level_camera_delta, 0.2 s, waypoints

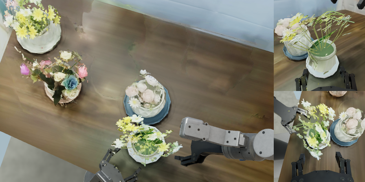R 112 971 119, -64 75 13, 20 0 98, 72. L -25 1082 84, 69 31 66, 69 0 -72, 72. Camera 1152, 0 97 25, 100 0 0

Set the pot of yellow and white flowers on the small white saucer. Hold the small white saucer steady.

done
